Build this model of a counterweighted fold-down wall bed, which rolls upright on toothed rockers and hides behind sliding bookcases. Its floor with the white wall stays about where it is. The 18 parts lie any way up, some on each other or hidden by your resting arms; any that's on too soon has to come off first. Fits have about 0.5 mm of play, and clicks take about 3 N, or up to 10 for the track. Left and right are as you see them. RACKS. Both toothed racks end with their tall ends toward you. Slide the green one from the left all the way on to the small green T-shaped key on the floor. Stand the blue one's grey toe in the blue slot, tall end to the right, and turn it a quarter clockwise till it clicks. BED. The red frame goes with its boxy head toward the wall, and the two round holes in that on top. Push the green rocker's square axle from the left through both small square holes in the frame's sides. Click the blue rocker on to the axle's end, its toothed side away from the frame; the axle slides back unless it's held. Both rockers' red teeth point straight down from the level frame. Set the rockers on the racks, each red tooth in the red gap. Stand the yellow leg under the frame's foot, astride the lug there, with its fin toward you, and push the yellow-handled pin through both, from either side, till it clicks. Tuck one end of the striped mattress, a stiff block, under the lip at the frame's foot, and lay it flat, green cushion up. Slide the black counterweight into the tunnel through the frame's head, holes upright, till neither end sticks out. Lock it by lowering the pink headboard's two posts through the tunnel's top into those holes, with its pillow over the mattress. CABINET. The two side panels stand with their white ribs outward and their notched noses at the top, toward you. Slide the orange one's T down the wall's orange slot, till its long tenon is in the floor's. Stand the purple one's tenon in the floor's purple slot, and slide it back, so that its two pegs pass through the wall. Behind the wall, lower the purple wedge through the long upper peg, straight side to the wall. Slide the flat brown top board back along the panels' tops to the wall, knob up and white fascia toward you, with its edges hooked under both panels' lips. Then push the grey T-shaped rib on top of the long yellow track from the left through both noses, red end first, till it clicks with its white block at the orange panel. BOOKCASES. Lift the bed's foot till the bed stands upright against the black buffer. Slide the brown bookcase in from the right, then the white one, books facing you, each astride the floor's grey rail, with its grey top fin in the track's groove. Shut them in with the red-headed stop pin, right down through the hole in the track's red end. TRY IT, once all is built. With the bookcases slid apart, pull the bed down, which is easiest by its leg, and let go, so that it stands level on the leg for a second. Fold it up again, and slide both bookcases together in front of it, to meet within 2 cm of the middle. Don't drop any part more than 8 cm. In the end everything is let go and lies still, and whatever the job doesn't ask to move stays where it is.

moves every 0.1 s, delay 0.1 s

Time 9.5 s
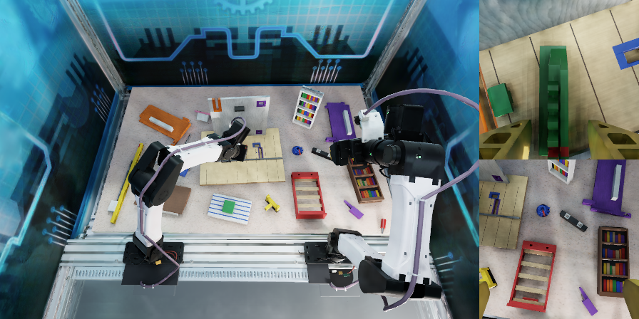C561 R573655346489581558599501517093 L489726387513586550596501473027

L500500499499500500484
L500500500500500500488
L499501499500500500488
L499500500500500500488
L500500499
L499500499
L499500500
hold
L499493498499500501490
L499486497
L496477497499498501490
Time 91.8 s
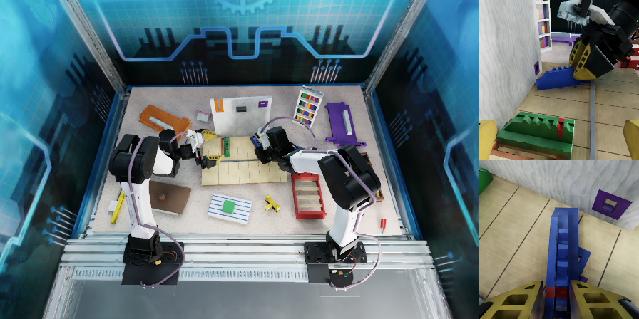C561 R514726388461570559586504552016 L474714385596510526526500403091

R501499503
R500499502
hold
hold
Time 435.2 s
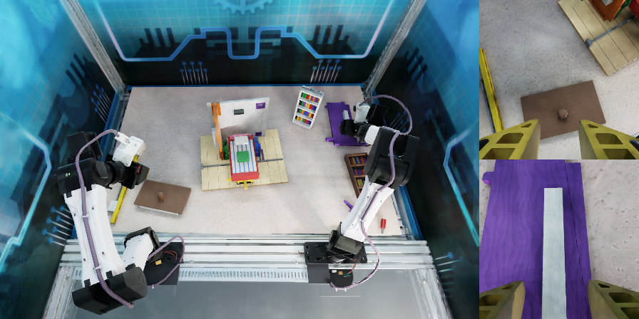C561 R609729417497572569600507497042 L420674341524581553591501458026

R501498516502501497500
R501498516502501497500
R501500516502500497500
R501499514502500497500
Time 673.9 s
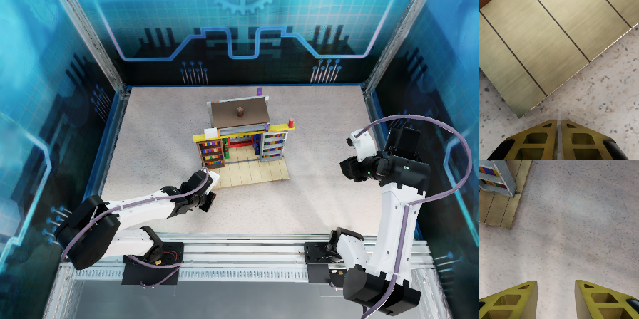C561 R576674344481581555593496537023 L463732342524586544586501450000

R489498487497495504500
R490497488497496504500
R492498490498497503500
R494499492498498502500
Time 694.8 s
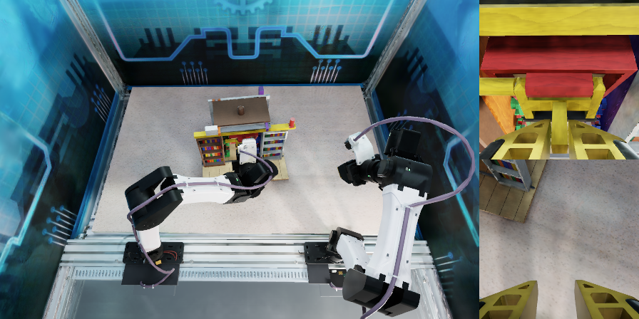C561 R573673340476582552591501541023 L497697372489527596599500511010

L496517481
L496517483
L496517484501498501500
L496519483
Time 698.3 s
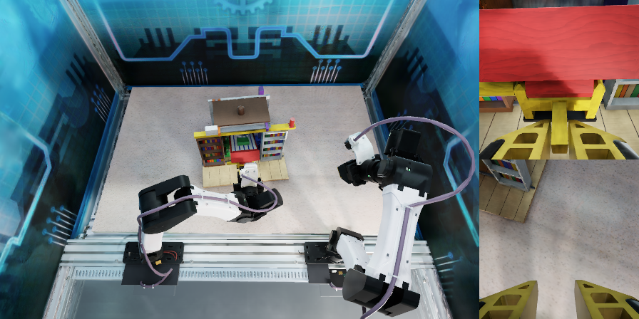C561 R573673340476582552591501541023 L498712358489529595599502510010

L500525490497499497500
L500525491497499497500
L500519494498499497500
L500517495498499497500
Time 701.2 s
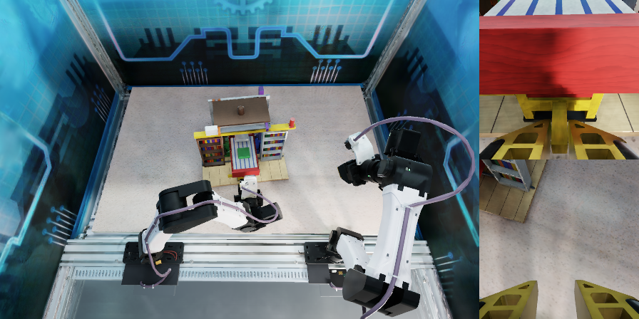C561 R573673340476582552591501541023 L498727353489533594599501511013

L500499500500500500510
L502495500
L502494500
L502494500
L502494501
L502495501
L502495501
L503495500
L502495500
L502495501
L502495501
L502495501
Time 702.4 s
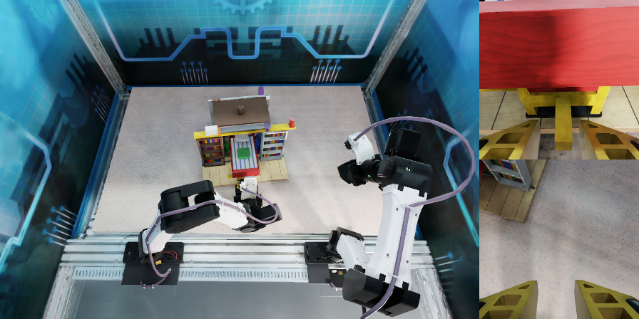C561 R573673340476582552591501541023 L497728353489533594599503511026

L502496500
L502498500
hold
hold
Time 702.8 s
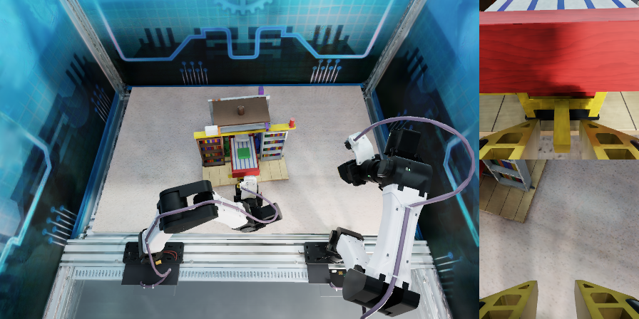C561 R573673340476582552591501541023 L497727353489533594599502511026

hold
hold
hold
hold
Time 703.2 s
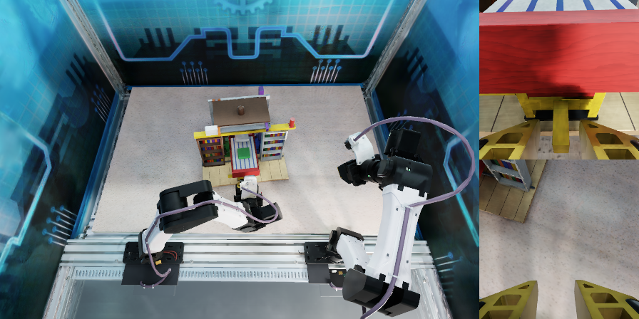C561 R573673340476582552591501541023 L498727353489533594599501511026

hold
hold
hold
hold
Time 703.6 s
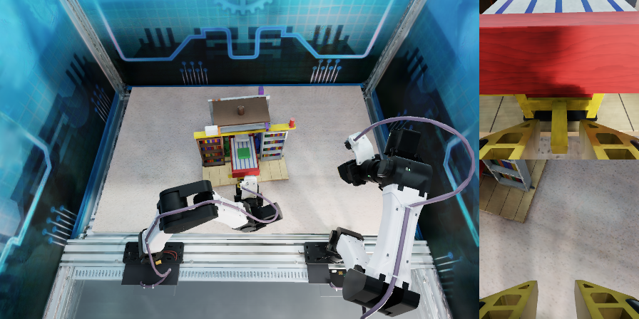C561 R573673340476582552591501541023 L498727353489533594599501511026

hold
hold
hold
hold
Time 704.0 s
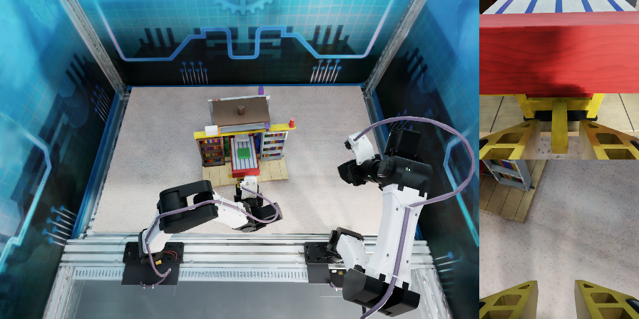C561 R573673340476582552591501541023 L498727353489533594599501511026

hold
hold
hold
L500500500500500500495
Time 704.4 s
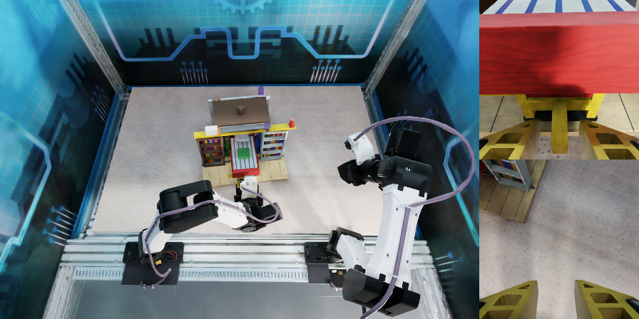C561 R573673340476582552591501541023 L498727353489533594599501511026

L499500500500500500495
L500500500500500500495
L500500500500500500495
L500500500500500500495
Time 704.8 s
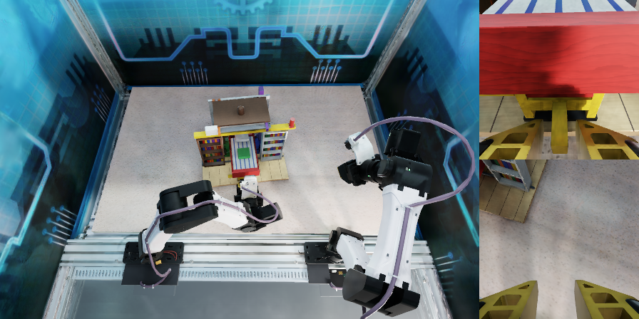C561 R573673340476582552591501541023 L498727353489533594599501511020

L500500500500500500495
L500500500500500500495
L500501500500500500495
L499501500500500500495
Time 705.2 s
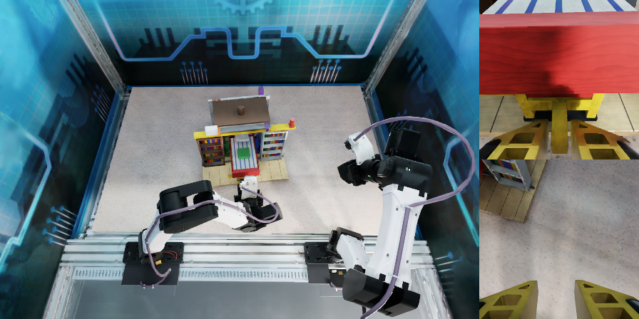C561 R573673340476582552591501541023 L498727353489533594599501511013

L500500500500500500495
L500500500500500500495
L499500500500500500495
L499501500500500501495
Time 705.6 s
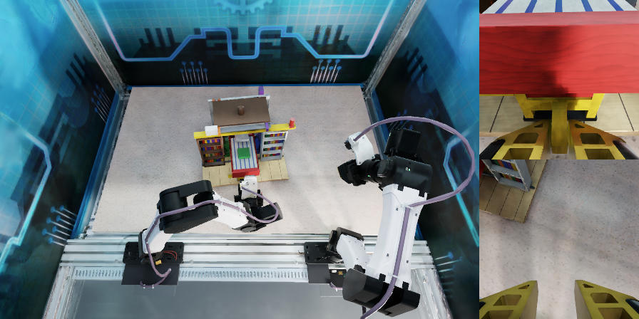C561 R573673340476582552591501541023 L498727353489533594599501511010

L500501500500500501509
hold
hold
hold
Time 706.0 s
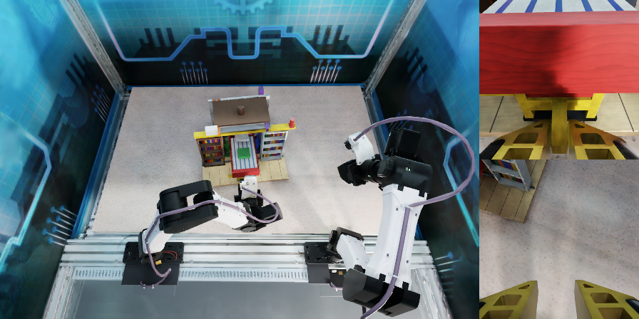C561 R573673340476582552591501541023 L498727353489533594599501511010

L499499500498500501500
L498497500497500501500
L498492501497500501500
L498486502
L498478503500500501500
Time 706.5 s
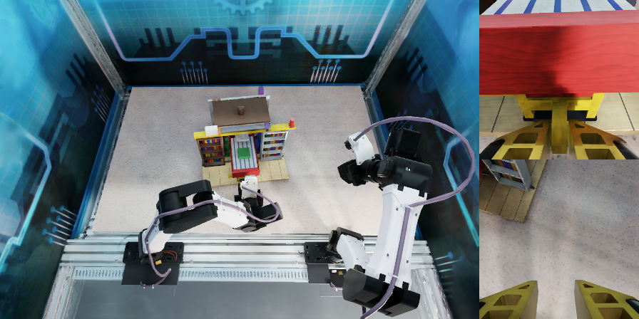C561 R573673340476582552591501541023 L498727353489534593599502511010

L498473505502500501500
L499472508503500501500
L499472509504500502500
L498472511505500502500
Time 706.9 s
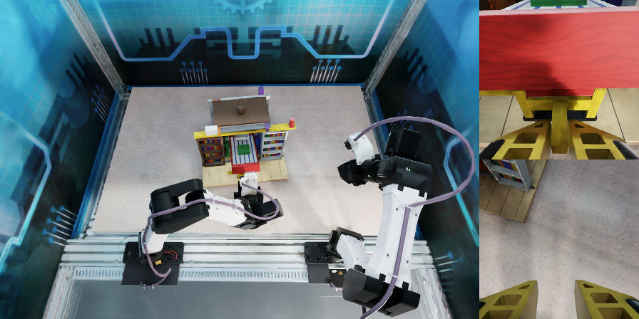C561 R573673340476582552591501541023 L498721354490534593599502510010

L498471512505499501500
L497470515506499501500
L497469516507499501500
L497469518507499501500
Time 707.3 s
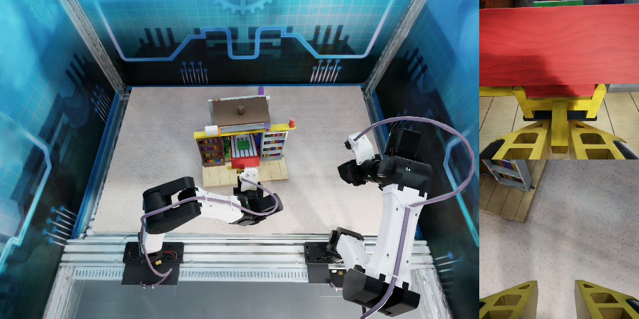C561 R573673340476582552591501541023 L498715356490532594599503510010

L497471519507499501500
L496476517506499501500
L496480516505499500500
L496486511504499500500
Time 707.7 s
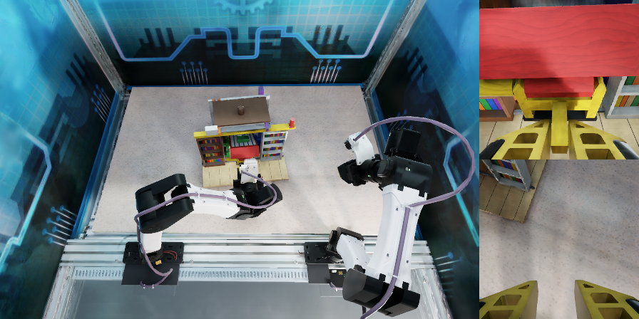C561 R573673340476582552591501541023 L497708361489528595599502511010

L496491507503499500500
L496494504
L496495503
L496496503
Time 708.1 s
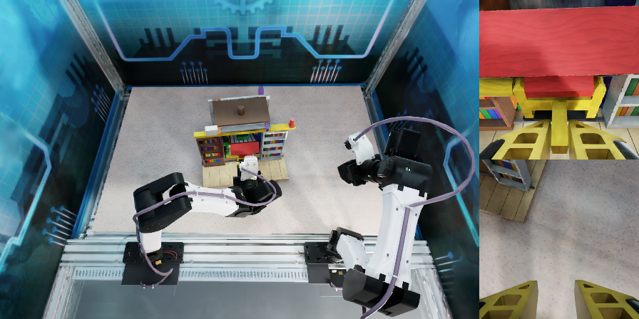C561 R573673340476582552591501541023 L497706363489527596599502511010

L496496503
L496496502
L497497502
L497498501
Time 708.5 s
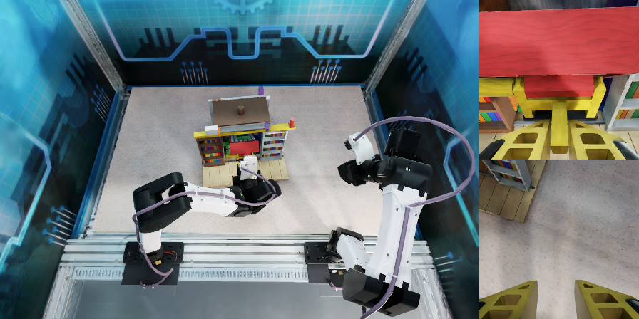C561 R573673340476582552591501541023 L497705363489526596599502511010

L498499501
L498500500
hold
hold
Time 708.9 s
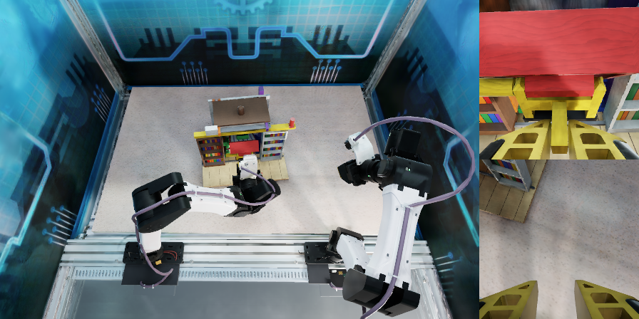C561 R573673340476582552591501541023 L497705364489525596599502511010

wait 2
L499494506501500500500
L500489511
L499485517502501501500
L500484520502501501500
L501485521503502501500
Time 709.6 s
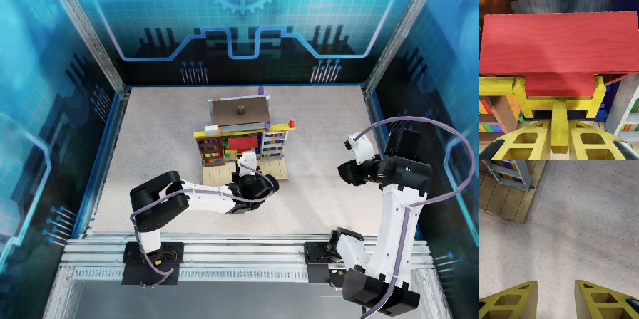C561 R573673340476582552591501541023 L496702367488523596599502512010

L501487520503502501500
L501488521503502501500
L501488522503502501500
L501489524503502501500
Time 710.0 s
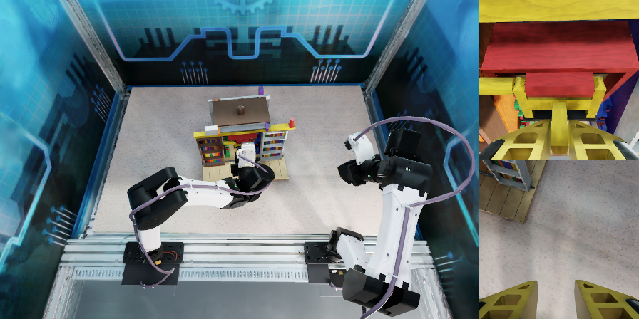C561 R573673340476582552591501541023 L495698373488520597599501512010

L501490525503502501500
L502491524504502501500
L503494522503501502500
L504496519503501502500
